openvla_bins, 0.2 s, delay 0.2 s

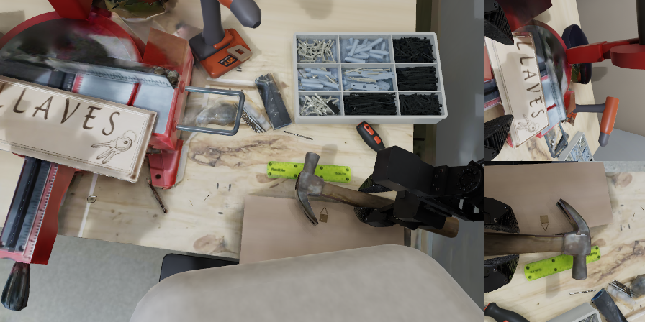R 214 70 723, -37 11 92, 30 -93 23, 31. L -395 -24 538, 41 -53 75, 87 47 -14, 92. Camera 776, 0 -26 -97

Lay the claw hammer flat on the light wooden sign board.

124 144 125 128 124 116 0 128 128 128 128 128 128 255
